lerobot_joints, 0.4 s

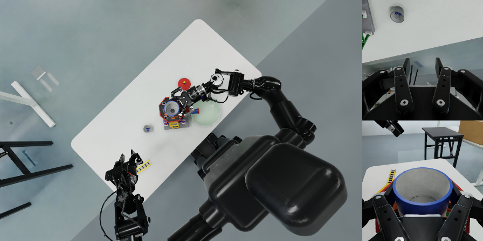R joints 47 -20 36 69 50 -1 -41, 424 24 256, 22 95 -22, 97 -22 0, 77. L joints -68 81 -12 -108 76 -36 7, 404 327 274, 60 -22 -77, 34 94 0, 47. Camera 274 85 1173, 8 -6 -99, -69 -73 -1
{"right_j1.pos": 46.6, "right_j2.pos": -19.5, "right_j3.pos": 36.2, "right_j4.pos": 69.3, "right_j5.pos": 49.5, "right_j6.pos": -1.3, "right_j7.pos": -40.9, "right_grip.pos": 87, "left_j1.pos": -68.2, "left_j2.pos": 80.8, "left_j3.pos": -11.9, "left_j4.pos": -107.8, "left_j5.pos": 76.2, "left_j6.pos": -35.8, "left_j7.pos": 7.2, "left_grip.pos": 53}

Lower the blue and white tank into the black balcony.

{"right_j1.pos": 55.4, "right_j2.pos": -20.8, "right_j3.pos": 22.3, "right_j4.pos": 62.5, "right_j5.pos": 60.3, "right_j6.pos": 7.2, "right_j7.pos": -44.0, "right_grip.pos": 85, "left_j1.pos": -68.2, "left_j2.pos": 80.8, "left_j3.pos": -11.9, "left_j4.pos": -107.8, "left_j5.pos": 76.2, "left_j6.pos": -35.8, "left_j7.pos": 7.2, "left_grip.pos": 55}
